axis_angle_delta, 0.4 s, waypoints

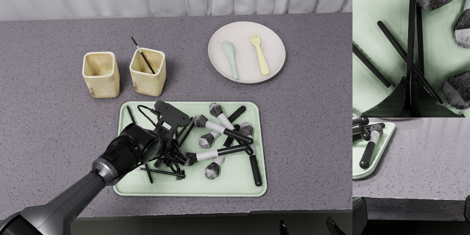R 177 -280 35, 94 7 -33, 6 -100 -3, 100. L 372 26 26, 37 -24 -90, -57 -82 -2, 5. Camera 8 -2 857, 47 1 -88, 1 -100 -1

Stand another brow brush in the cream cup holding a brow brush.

right position: 0.0 0.0 0.0
left position: 0.0 1.0 4.0; rotation: 0.11 0.91 -0.40 0.3; gripper: 0.0
